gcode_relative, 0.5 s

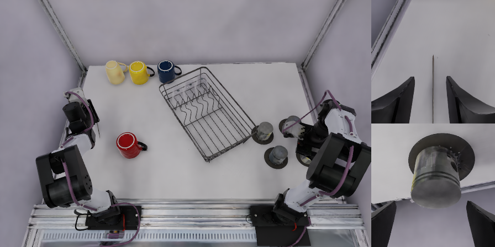R 226 -462 80, -2 1 -100, 94 -34 -2, 81. L 393 444 116, 86 31 -41, 33 -94 -1, 34. Camera -156 7 954, 51 3 -86, 0 -100 -3

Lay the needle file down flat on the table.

T1 G91 G1 X-0.4 Y0.1 Z-11.0 A0.0 B0.0 C0.0 S80.9
T2 G91 G1 X0.0 Y0.0 Z0.0 A0.0 B0.0 C0.0 S34.1
